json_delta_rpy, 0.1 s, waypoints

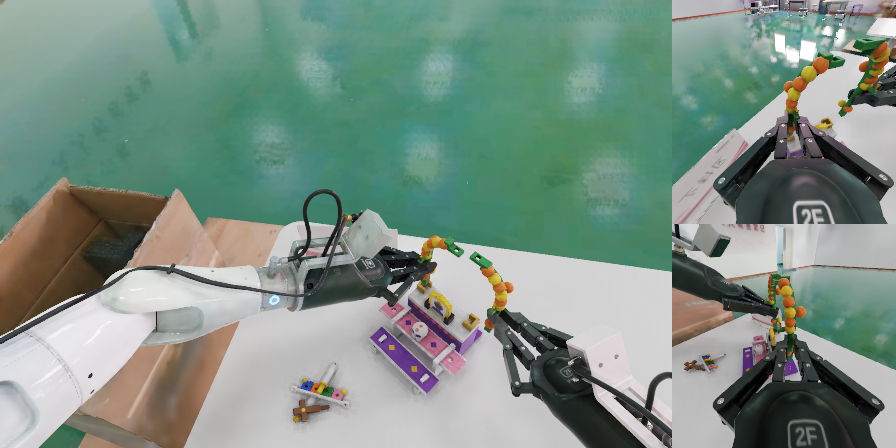R 530 -44 173, 73 63 -26, 65 -76 -1, 10. L 599 68 166, 59 -69 -42, -76 -65 1, 11. Camera 226 41 719, 59 27 -76, 29 -95 -12

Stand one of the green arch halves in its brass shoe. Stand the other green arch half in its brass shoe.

{"right": {"position": {"x": 0.1, "y": -0.8, "z": -0.7}, "grip": 0.00}, "left": {"position": {"x": -1.6, "y": -1.2, "z": -6.1}, "rotation": {"roll": -0.1, "pitch": 0.1, "yaw": 0.0}, "grip": 0.00}}
